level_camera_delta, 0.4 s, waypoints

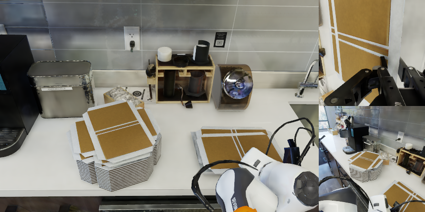R 294 708 573, -6 70 71, 6 71 -70, 21. Camera 777, 1 62 79, 100 -2 0

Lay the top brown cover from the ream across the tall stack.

R471427515499500501479
